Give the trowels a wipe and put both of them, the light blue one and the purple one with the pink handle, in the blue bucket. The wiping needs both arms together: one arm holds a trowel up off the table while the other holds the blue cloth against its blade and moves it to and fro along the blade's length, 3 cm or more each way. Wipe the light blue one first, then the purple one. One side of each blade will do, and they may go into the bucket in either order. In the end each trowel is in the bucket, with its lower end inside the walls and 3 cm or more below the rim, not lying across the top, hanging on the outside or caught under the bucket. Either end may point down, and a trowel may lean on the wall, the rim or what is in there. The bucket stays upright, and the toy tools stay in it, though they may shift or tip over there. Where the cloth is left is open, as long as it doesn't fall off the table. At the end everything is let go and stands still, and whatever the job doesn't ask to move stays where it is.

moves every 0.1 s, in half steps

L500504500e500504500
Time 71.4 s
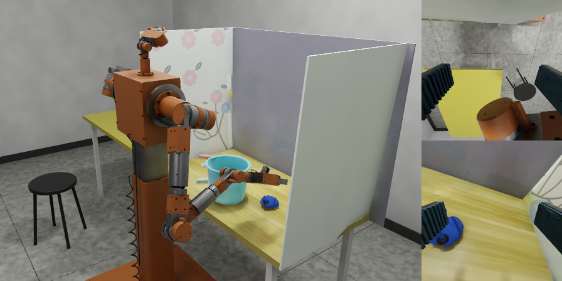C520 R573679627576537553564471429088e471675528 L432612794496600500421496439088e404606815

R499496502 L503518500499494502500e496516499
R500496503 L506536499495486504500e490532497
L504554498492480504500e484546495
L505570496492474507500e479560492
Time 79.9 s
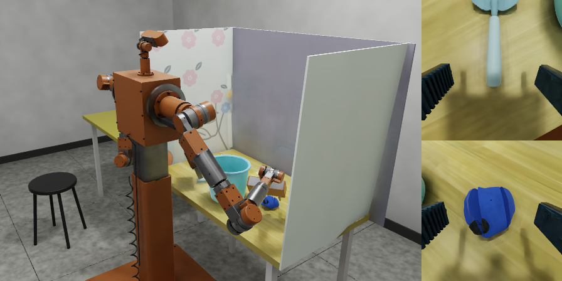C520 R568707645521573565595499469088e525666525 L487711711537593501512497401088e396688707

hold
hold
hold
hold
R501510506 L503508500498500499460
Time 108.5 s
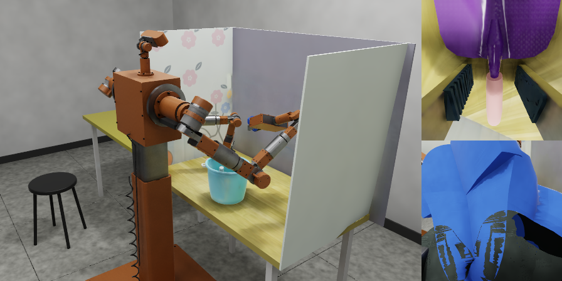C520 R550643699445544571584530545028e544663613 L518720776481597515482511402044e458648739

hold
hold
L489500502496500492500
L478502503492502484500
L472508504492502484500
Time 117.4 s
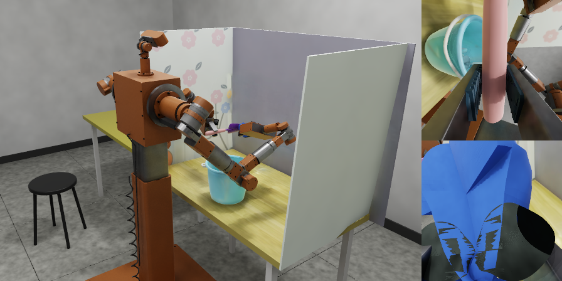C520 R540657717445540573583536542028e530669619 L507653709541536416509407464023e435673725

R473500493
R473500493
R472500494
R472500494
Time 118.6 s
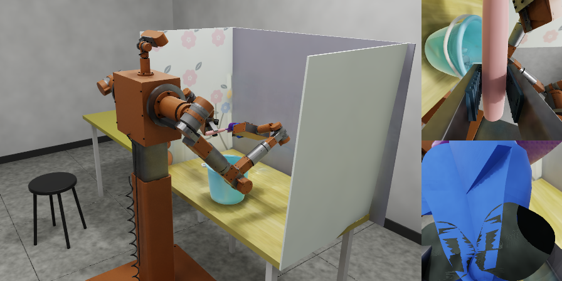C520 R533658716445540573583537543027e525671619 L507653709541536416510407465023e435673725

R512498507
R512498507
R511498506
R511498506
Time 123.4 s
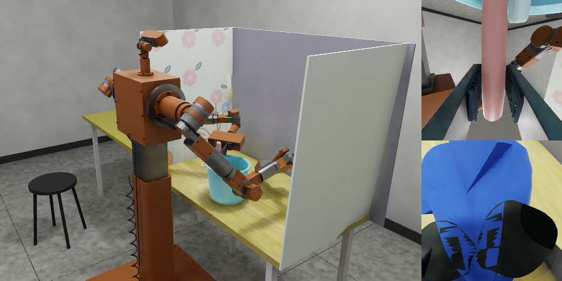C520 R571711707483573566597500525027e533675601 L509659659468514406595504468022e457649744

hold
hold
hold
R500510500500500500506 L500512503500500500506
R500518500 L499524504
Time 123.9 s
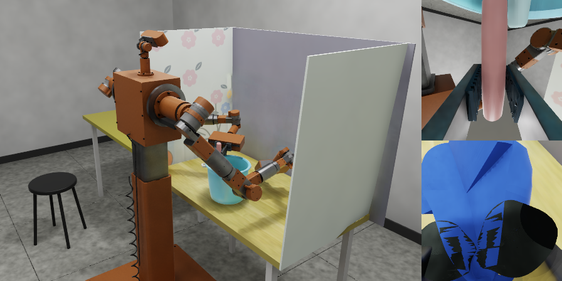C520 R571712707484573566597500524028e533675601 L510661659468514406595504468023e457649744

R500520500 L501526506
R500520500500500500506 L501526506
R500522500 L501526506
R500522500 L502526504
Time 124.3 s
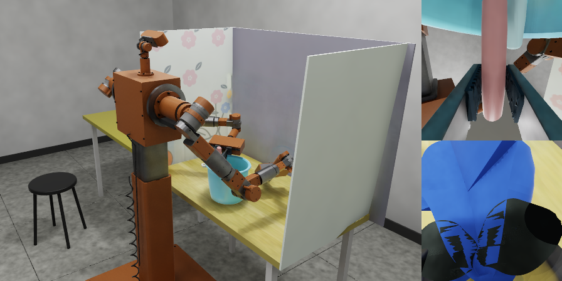C520 R572716707484573566597500524028e532676601 L510667661468515406595504468023e458648744

R498522499 L502526504
R498520499 L501526506
R500514500 L500518503
R500506500500500500540 L500506500500500500540
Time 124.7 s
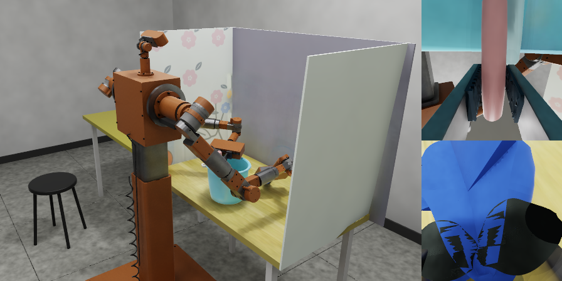C520 R572719707484573566597500524033e531676601 L510671662468515406595504468027e458648742

R498500499500500500540 L500500500500500500540
R500500500498500499540 L500500500500500500538
R500500500500500500538 L500500500500500500526
R500500500500500500526 L500500500500500500514
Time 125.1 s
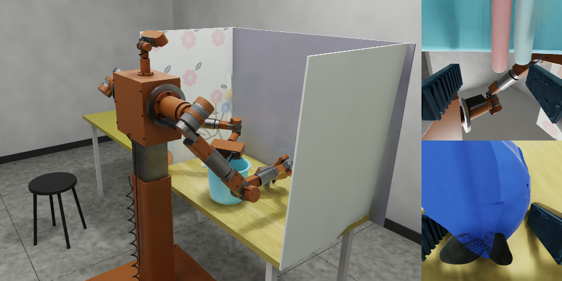C520 R572719707484573566597499524080e531676601 L510671662468515406595504468070e458648742

R500500500498500499514
hold
hold
hold
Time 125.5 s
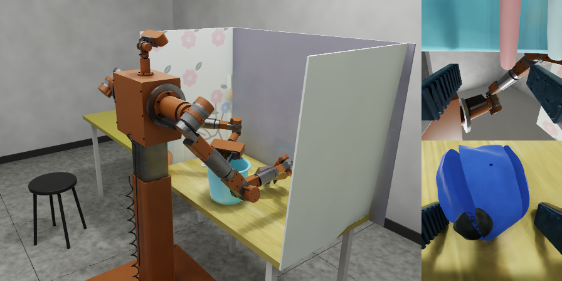C520 R572719707484573566597499524088e531676601 L510671662468515406595504468071e458648742

hold
R501490496 L501490506
R503478490 L503480510
R506474489 L504478511
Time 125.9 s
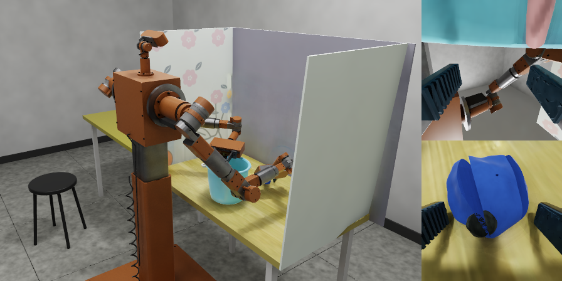C520 R571717706484574566597499525088e532676600 L510669662468514406595504468071e458648743

R506476489 L504478511
R504476488 L503478512
R504474488 L505478514
R506474489 L506478512
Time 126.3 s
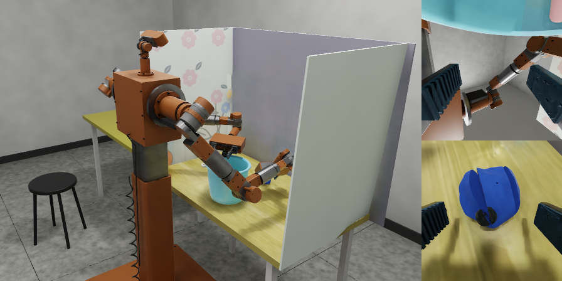C520 R571712704483574566597500525088e533676599 L511664665468514406595504468071e458647745

R504476491 L504476511
R502484494 L502486507
R501494498 L500496503
hold
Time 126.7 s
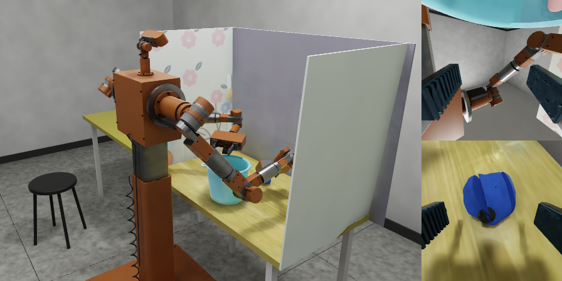C520 R572709703484574566597499525088e533676598 L512661666468514406595504468071e459645746

hold
hold
hold
hold
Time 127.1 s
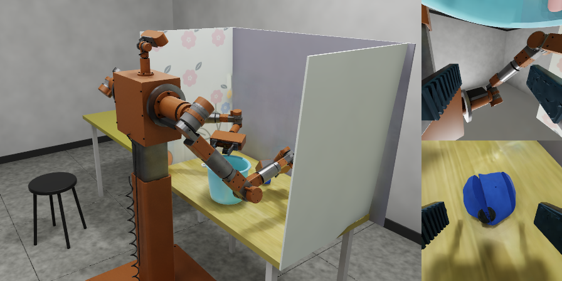C520 R572709703484574566597499525088e533676598 L512661666468514406595504468071e459645746

hold
hold
hold
hold
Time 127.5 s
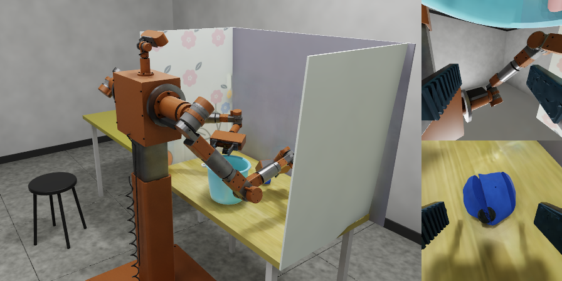C520 R572709703484574566597499525088e533676598 L512661666468514406595504468071e459645746

hold
hold
hold
hold
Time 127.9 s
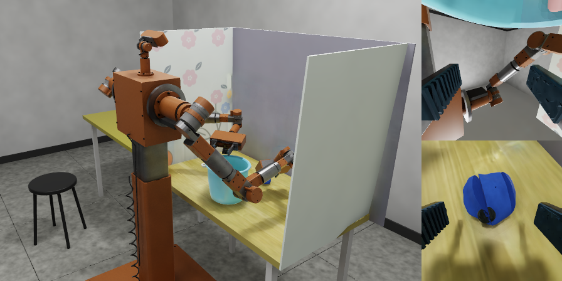C520 R572709703484574566597499525088e533676598 L512661666468514406595504468071e459645746

done
